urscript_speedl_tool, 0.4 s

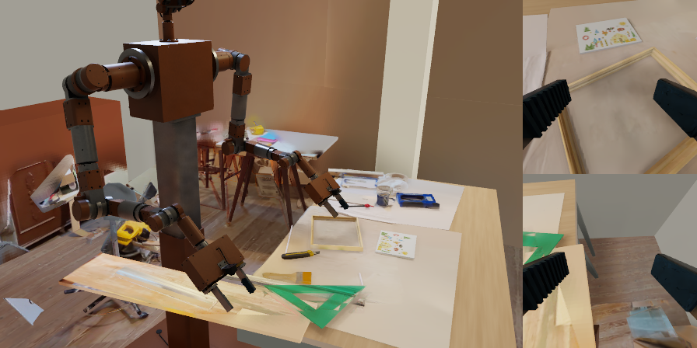R -58 725 1036, 61 67 -42, -58 1 -81, 88. L 322 782 1717, 61 67 -43, -57 0 -82, 88. Base. Camera 873, 0 34 94, 100 0 0

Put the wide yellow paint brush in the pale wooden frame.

speedl(in_tool([0.000, 0.000, 0.000, 0.00, 0.00, 0.00]), a=5) # right
rq_move(0) # right
speedl(in_tool([0.000, 0.000, 0.000, 0.00, 0.00, 0.00]), a=5) # left
rq_move(0) # left
set_base([0.042, -0.026, -0.045])
